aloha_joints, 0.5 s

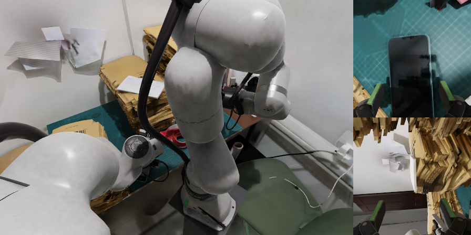R joints -130 -15 25 -160 64 71 -61, 192 -546 289, 96 28 -5, -5 -1 -100, 91. L joints -87 30 22 -127 25 176 -27, 272 -263 34, 33 -24 -91, -87 -45 -20, 91. Camera -122 4 795, 42 -55 -72, -79 -61 0
[-1.510, 0.527, 0.391, -2.216, 0.442, 3.068, -0.478, 1.00, -2.263, -0.255, 0.439, -2.796, 1.121, 1.245, -1.072, 1.00]

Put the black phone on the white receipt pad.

[-1.484, 0.622, 0.373, -2.151, 0.430, 3.110, -0.475, 1.00, -2.263, -0.255, 0.439, -2.796, 1.121, 1.245, -1.072, 1.00]
